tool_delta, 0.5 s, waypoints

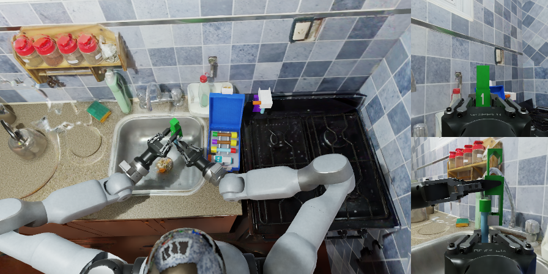R -140 1011 464, -73 5 68, 68 1 73, 16. L -132 920 478, 68 -15 72, 73 0 -69, 26. Camera 1143, -2 90 43, 100 2 0

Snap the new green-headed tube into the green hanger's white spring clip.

R499512499500500500484 L500500500500500500474
